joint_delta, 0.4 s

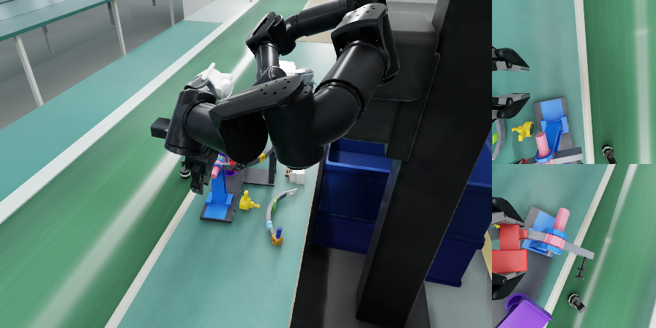R joints 112 -165 -74 -109 -117 8 -73, 325 106 152, 45 21 -87, 44 -90 1, 58. L joints -67 75 -82 -111 138 52 54, 359 301 202, 14 -8 -99, -8 -99 7, 32. Camera 52 989 788, 21 -79 -57, -97 -26 0

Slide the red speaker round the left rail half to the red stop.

R502493496511497497495488 L500500500500500500500499
